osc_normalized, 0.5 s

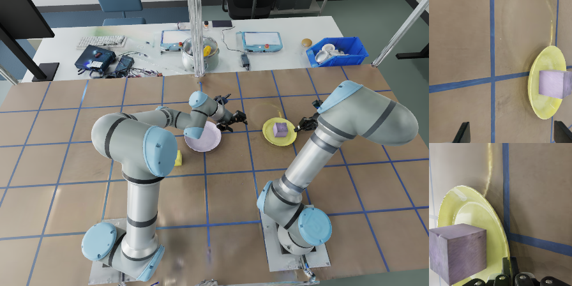R 524 -500 27, -1 69 -72, 1 -72 -69, 4. L 516 -180 98, 1 -67 -75, 1 -75 67, 88. Camera -110 -14 1038, 50 -3 -87, -6 -100 0

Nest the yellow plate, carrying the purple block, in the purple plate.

[-0.014, 0.245, 0.002, 0.000, 0.000, 0.000, 1.00, 0.000, -0.034, -0.113, -0.004, 0.000, 0.001, -1.00]
